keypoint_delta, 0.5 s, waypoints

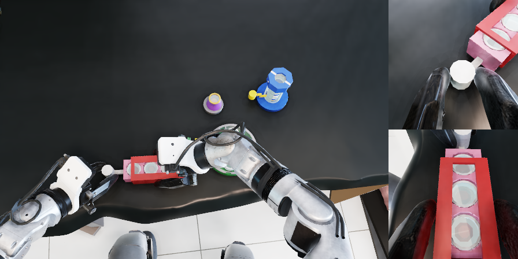R -70 694 175, -79 61 -5, -6 1 100, 49. L -176 697 166, 54 59 60, 74 0 -67, 22. Camera 723, 0 94 35, 100 0 0

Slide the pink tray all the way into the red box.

R501502499499502542504502457 L517499501484501514516501485
